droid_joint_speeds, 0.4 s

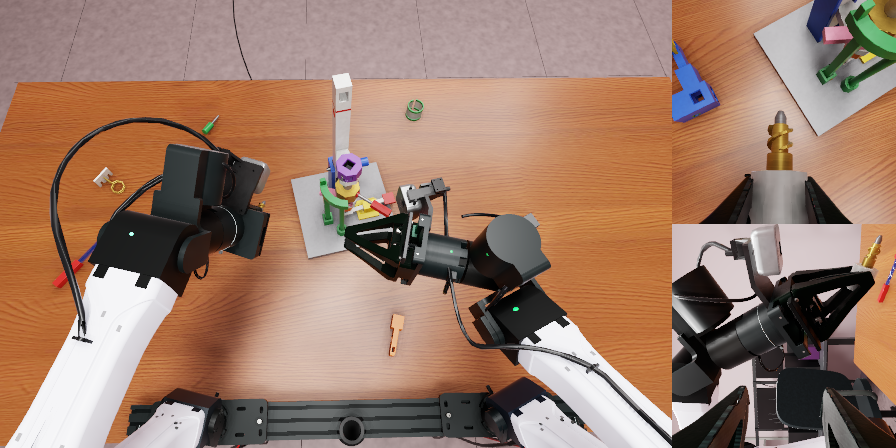R joints 26 62 33 28 -51 91, 234 4 307, 24 97 -2, -4 -1 -100, 35. L joints -14 73 67 -55 6 4, 296 157 230, 46 -23 -86, -35 -93 6, 23. Camera 58 35 795, 37 -1 -93, -2 -100 1

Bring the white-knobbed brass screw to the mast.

[-0.01, 0.00, 0.00, 0.00, -0.01, 0.00, 0.62, -0.20, -0.16, 0.27, -0.30, 0.45, 0.63, 1.00]
